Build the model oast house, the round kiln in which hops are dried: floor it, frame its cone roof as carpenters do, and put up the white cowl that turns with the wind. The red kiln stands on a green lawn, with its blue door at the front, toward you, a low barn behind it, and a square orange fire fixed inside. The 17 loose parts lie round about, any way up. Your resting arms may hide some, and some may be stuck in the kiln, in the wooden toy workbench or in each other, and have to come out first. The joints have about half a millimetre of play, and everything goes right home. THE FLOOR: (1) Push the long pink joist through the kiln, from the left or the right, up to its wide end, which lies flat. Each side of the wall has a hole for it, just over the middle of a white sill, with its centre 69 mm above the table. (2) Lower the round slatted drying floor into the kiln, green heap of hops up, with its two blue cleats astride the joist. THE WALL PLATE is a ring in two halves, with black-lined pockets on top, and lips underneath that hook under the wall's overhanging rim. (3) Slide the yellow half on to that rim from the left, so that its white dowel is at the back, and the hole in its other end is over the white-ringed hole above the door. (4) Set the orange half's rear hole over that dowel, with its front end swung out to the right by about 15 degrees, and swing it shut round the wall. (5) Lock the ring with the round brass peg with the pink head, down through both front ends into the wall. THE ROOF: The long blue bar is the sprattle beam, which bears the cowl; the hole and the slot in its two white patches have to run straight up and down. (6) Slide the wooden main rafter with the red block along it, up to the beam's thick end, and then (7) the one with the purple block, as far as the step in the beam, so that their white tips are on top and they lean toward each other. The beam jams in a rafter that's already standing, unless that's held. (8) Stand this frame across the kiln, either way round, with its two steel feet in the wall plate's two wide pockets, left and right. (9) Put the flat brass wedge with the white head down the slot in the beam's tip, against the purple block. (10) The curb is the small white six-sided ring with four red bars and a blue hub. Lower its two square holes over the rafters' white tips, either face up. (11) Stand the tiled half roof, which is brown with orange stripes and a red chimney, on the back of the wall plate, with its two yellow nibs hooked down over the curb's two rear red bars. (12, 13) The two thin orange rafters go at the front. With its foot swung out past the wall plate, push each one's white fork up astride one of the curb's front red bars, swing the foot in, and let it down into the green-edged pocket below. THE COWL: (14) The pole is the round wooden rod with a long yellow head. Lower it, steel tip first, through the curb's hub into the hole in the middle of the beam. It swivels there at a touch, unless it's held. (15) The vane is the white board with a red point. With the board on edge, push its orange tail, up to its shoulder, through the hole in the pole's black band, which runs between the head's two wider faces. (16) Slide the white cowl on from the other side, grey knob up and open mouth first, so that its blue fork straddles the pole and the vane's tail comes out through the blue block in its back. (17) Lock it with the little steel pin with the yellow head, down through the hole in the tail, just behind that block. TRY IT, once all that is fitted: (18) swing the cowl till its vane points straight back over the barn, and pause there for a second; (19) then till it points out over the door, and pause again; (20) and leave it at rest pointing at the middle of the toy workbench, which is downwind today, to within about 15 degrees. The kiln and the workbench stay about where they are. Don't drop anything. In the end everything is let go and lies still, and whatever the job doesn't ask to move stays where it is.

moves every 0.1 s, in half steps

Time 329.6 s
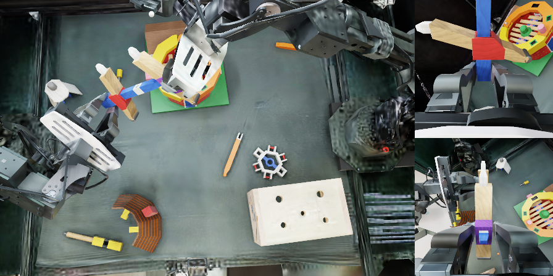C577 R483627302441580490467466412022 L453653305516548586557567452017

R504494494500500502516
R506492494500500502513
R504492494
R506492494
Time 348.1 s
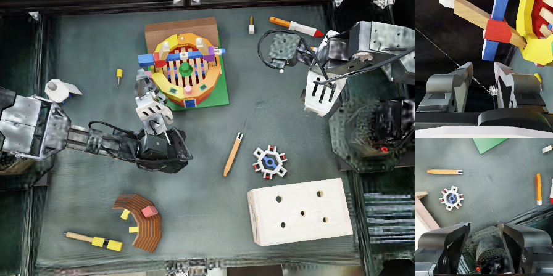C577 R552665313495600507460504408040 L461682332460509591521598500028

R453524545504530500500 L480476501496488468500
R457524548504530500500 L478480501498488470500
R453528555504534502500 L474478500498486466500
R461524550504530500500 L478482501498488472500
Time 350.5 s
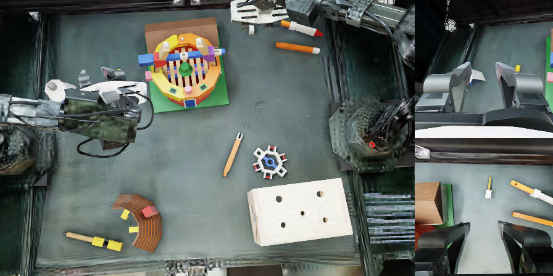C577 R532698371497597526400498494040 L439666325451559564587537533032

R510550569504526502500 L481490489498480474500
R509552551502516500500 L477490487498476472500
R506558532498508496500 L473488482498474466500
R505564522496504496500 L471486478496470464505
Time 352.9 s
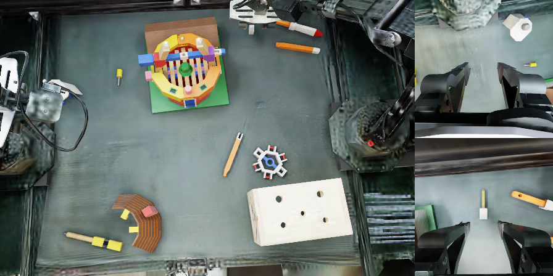C577 R534714380501597526400500503040 L409659298494600507508493599036

L503504484492486494500
L503504482490484491500
L503506484490484491500
L503506484490482491500
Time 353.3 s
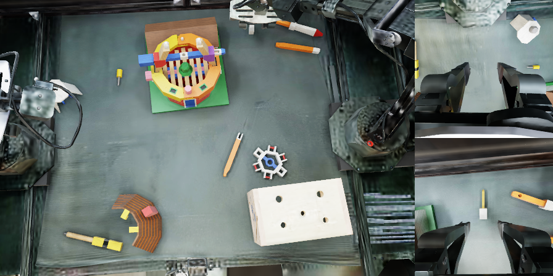C577 R534714380501597526400500504040 L408659296499600503500497600036

L503504486492486494500
L507502490496492498500
L510502495
L512502497
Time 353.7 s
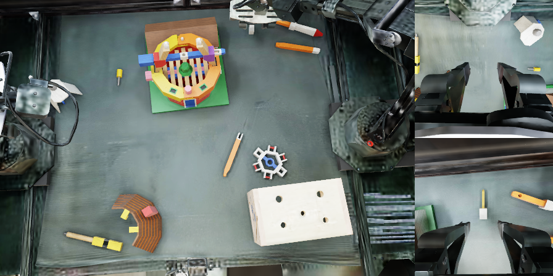C577 R534714380501597526400500504040 L407659295501600501496499600036

L512502495
L510502495
L512502495
L512502497
L512502497
L512502495
L510502495
L512502497
L512502497
L510502495
R500518504 L510502497
R500532508 L512502497
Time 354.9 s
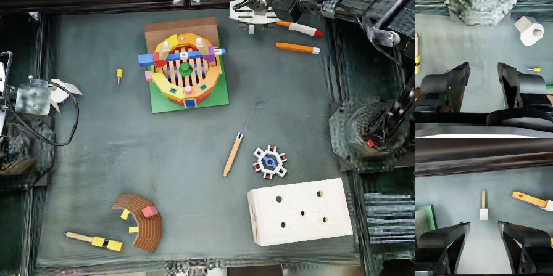C577 R533715381501597526400500503040 L407659295500600501496499600036

R500530508 L512502495
R504526508 L510502495
R504524508 L510502497
R506526506 L512502495
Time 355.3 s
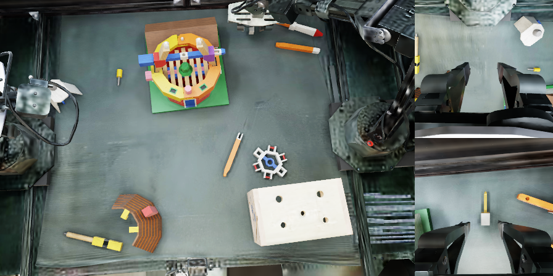C577 R533720382500597526400499503040 L407659295500600501496499600036

R506522506 L510502497
R506516504 L512502497
R506516504 L512502495
R508518504 L510502495
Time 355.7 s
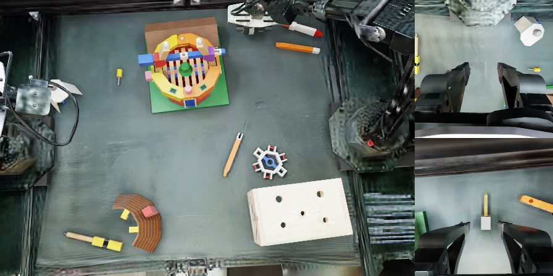C577 R533722383500597526400499503040 L407659295500600501496499600036

R506520504 L510502495
R506514502 L512502497
R506508500 L510502497
R506504498 L512502495
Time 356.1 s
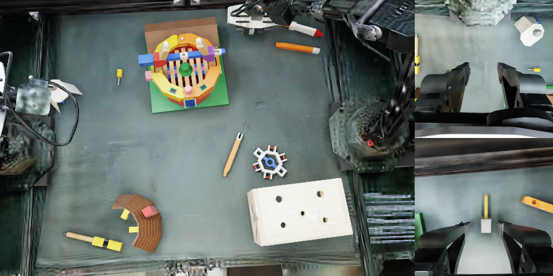C577 R533724383500597526400499503040 L407659295500600501496499600036

R506504500 L512502495
R506504500 L512502497
R508504498 L512502497
R506502500 L510502495
R508504498 L512502495
R508504498 L512502497
R506502500 L512502497
R506502498 L510502495
R506502500 L512502495
R506502500 L510502495
R506502500 L512502497
R506502500 L512502497
R506502500 L510502497
R506502498 L512502497
R504502498 L512502495
L512502495
L512502495
L512502497
L510502497
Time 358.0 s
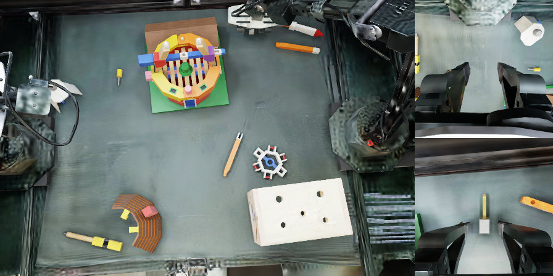C577 R533724383500597526400500503040 L407659295501600501496499600036

L510500497
L510500497
L510500497
R500500500500500500460 L510500497
R500500500500500500460 L510500497
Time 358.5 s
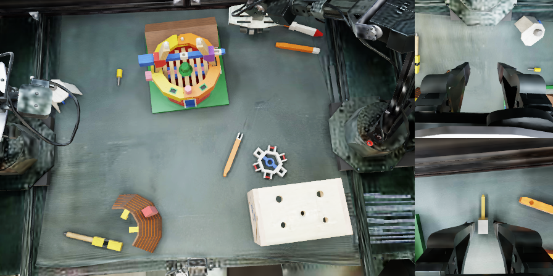C577 R534724383501597526400500504020 L408660295500600501495499600036

R498500498500500502474 L508500496
R498500498500500502488 L504498498
R498500498500500502488 L504498498
R496498498500500502488 L504498498
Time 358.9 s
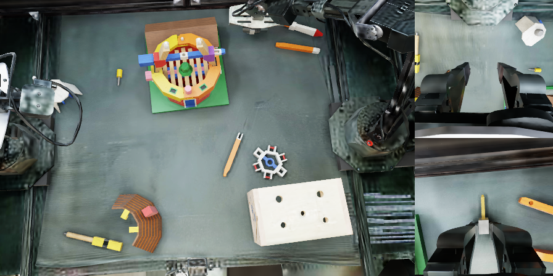C577 R534724384500597526400500503013 L408660295500600501495499600036

R496500498
R496500498
R496498498
R496498498
R496498498
R496500498
R496500498
R496500498
R496498498
R496500498
R496498498
R496500498
R496500498
R496482498
R496466498
R496444498
R492426502
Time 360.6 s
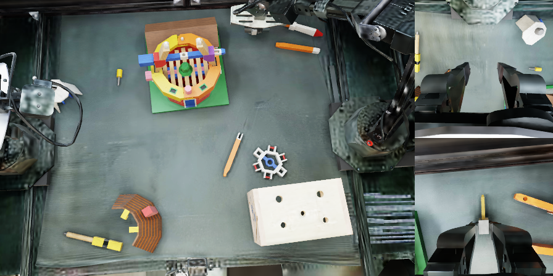C577 R535722382502597524400501504013 L408660294500600501495499600036

R486412493499506510490
R483408479495512516490
R482416461487518523490
R481426447482522527490
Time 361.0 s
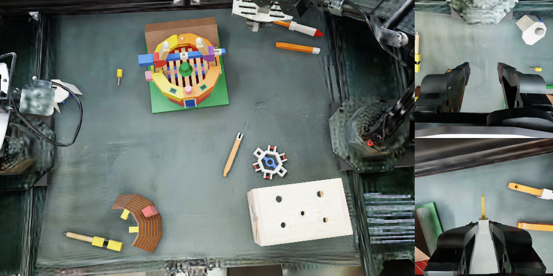C577 R534710377496598518401494513013 L408660294500600501495499600036

R482436439480524529490
R486446433476526529490
R484448433476526531490
R482450433476526531490
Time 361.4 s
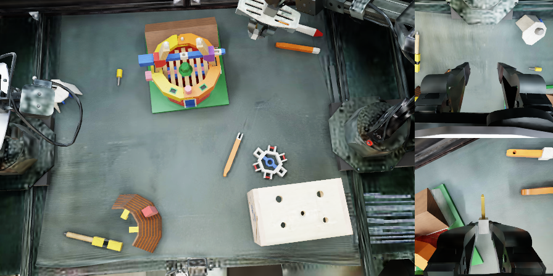C577 R532703367484598507405483528013 L408660294500600501495499600036

R480450435474524531490
R480452435474524531490
R482452439474524529490
R479450441474524529490
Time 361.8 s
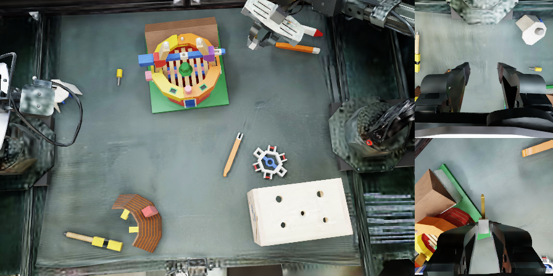C577 R529695354466594495416473547013 L408660294500600501495499600036

R477452443474524529490
R479452443472524530490
R479452447472524530490
R479450453474524531490
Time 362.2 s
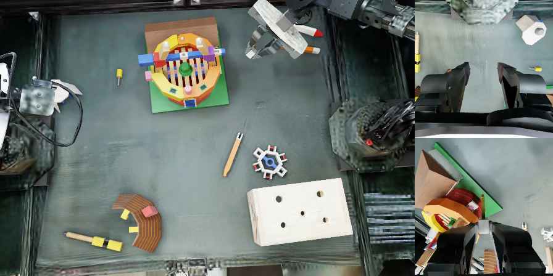C577 R526688345450586486429469564013 L408660294500600501495499600036

R479450455474524529490
R480450459472524528490
R482450463472524528490
R484450465472524528490
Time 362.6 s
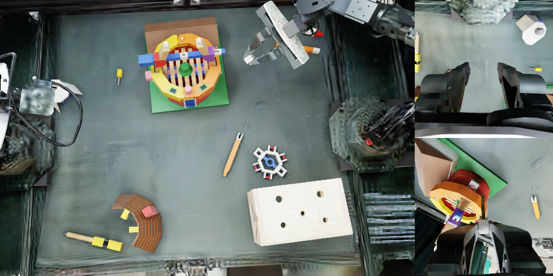C577 R524681338435574482445471578013 L408660294500600501495499600036

R484448469472524528490
R486446471472524528490
R487446475472524530490
R489446477470524530490
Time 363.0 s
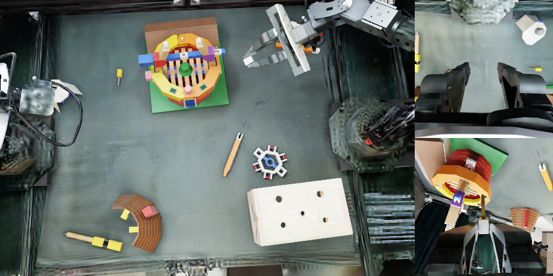C577 R522673333422559482462477589013 L408660294500600501495499600036

R491446481470524528490
R493446484470522528490
R497444486472522530490
R499444490470522530490
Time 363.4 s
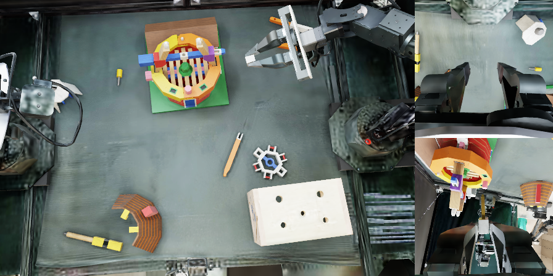C577 R522664330411543485478488597013 L408660294500600501495499600036

R502442492470522530490
R504442494470520530490
R502460496481512521490
R498478500489506511490
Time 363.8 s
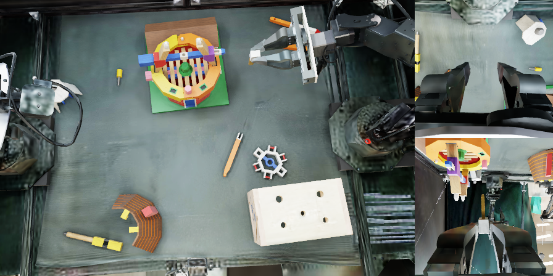C577 R523657329405529490489499599013 L408660294500600501495499600036

R496492500496502506490
R496494500
R496494500
R496494500
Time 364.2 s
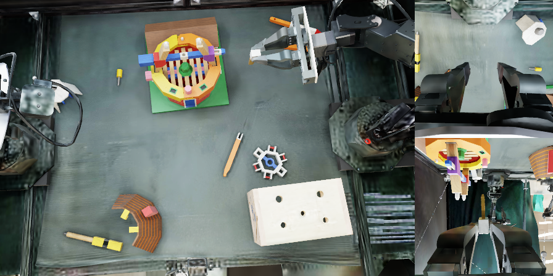C577 R523657329404527491490500600013 L408660294500600501495499600036

R496494500
R496494500
R496494500
R496494500
R496494500
R496496500
R496498502
hold
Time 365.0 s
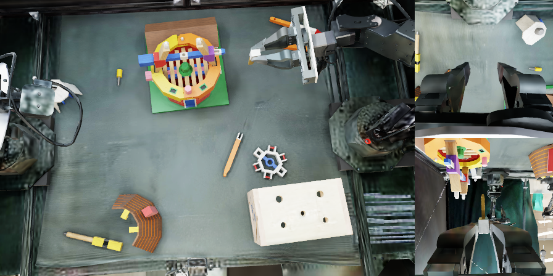C577 R523656329404527491490500600013 L408660294500600501495499600036

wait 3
R498496500
R498496500
R498496500
R477498521500498502490
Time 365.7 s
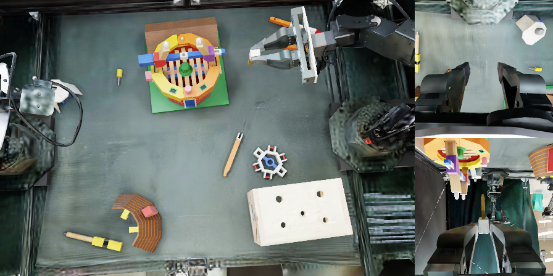C577 R522657329404527490490500599013 L408660294500600501495499600036

R455498541500496504490
R451500547500494504490
R449502549500496504490
R447506555500496504490
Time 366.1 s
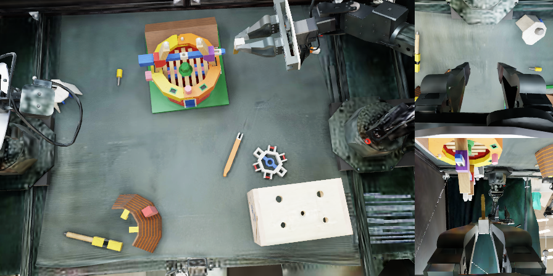C577 R514658337404525487487500599013 L408660294500600501495499600036

R451506551
R459512542500498506490
R468516532
R479514521
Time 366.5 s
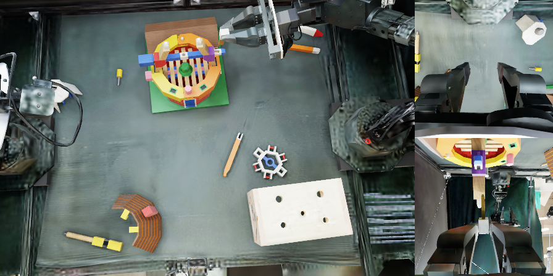C577 R507662344404524486486501599013 L408660294500600501495499600036

R487514509
R494514504
R496514500
R498510494
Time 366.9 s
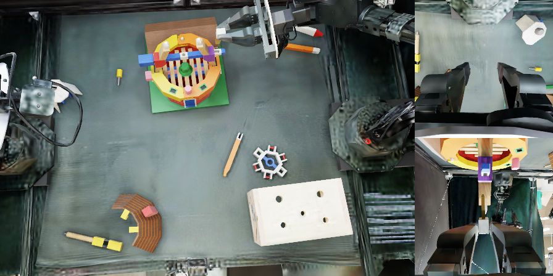C577 R506665346404523487486500599013 L408660294500600501495499600036

R500512494
R500514492
R500516492
R500518492
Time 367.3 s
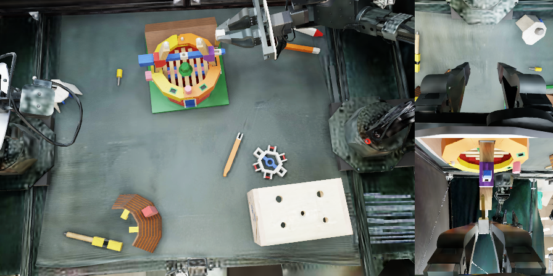C577 R505667346404523487486500599013 L408660294500600501495499600036

R501516490
R501510490
R501504490
R501500490
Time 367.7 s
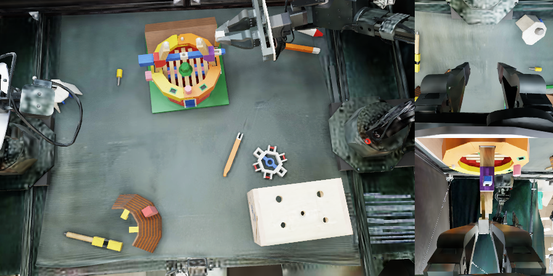C577 R505669346403523487487500599013 L408660294500600501495499600036

R501502490
R501500490
R501500490
R501500490
R501500490
R501500490
R503500490
R502500494
R502496496
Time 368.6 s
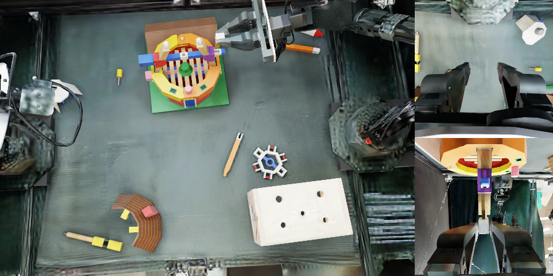C577 R506669346404523486486501599013 L408660294500600501495499600036

R500496496
R500496496
R500496496
R502496498
R500496498
R502496498
R502496498
R502496498
R500496498
R502500498500498500490
R502504496
R502508496502498498490
R502514498
R502512500
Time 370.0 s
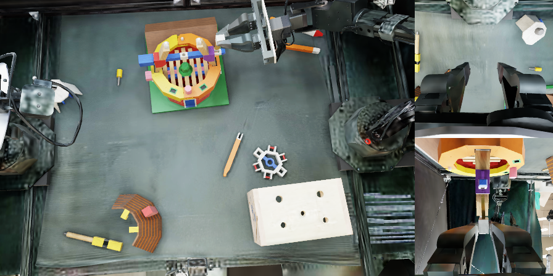C577 R506670345404523485485500599013 L408660294500600501495499600036

R502510500
R502508500
R500506500
R500508500
R500512500
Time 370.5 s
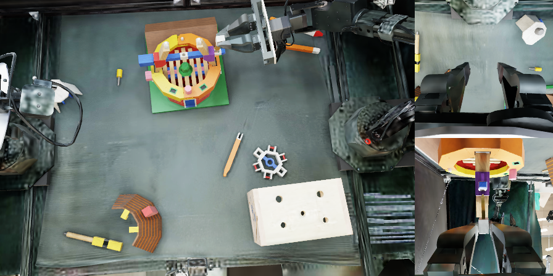C577 R506671345404524485485500599013 L408660294500600501495499600036

R500512500
R500512500
R500512498
R500514498
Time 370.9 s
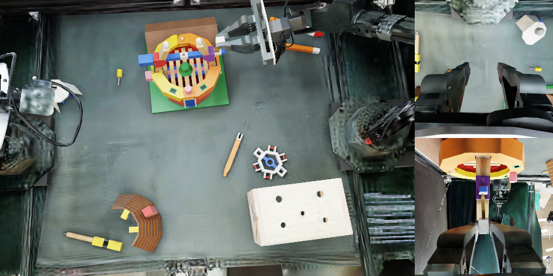C577 R506672345404524486485499599013 L408660294500600501495499600036

R500516498
R502516500
R500512500
R502508500
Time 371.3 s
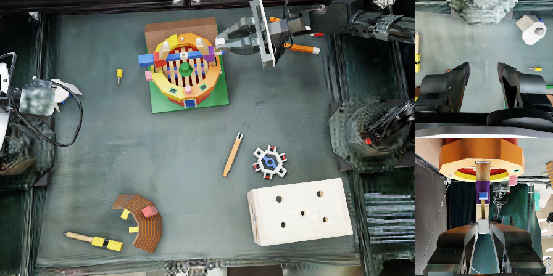C577 R506674345404524485485500599013 L408660294500600501495499600036

R502504500
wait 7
R498510498
R498518498
R498522498502500502490
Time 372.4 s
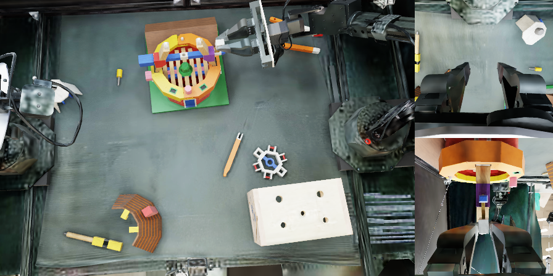C577 R506676345404523485485499599013 L408660294500600501495499600036

R498524498
R498520498
R500516498
R502518496
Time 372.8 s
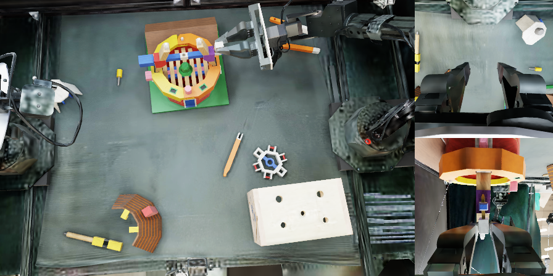C577 R505678345403522486485498599013 L408660294500600501495499600036

R502522496
R502526494
R502524494
R504522494
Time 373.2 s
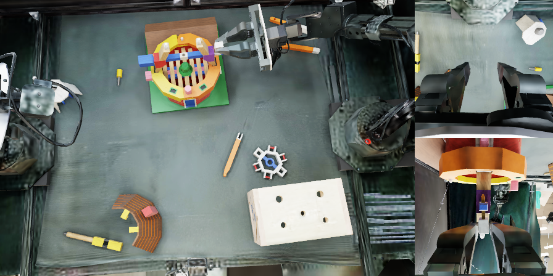C577 R505678345403520486485498599013 L408660294500600501495499600036

R504522496500498494490
R504522494500498494490
R504524496498498494490
R504524494498498492490
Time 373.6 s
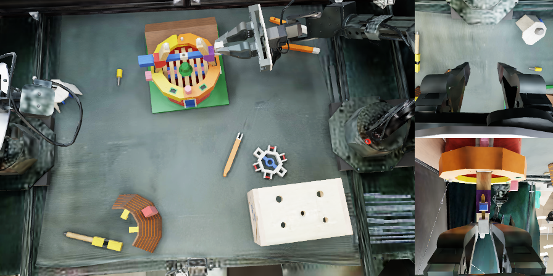C577 R505678345403519486485498599013 L408660294500600501495499600036

R502524494498498492490
R502524494500498492490
R502524494500498492490
R502524494498498492490
R502524494498498492490
R502522494500498492490
R502522494500498492490
R502518496498498494490
R502512496498498494490
R502508496
R502506496498500496490
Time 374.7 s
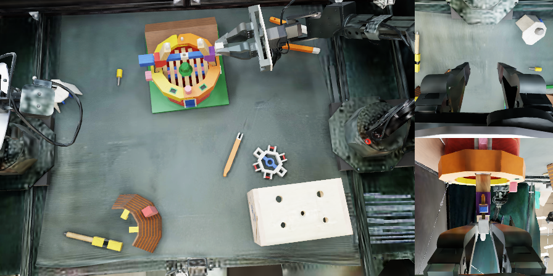C577 R505679345403520485485499599013 L408660294500600501495499600037

R502498498
R500492500
R500488500
R500484502500502502490
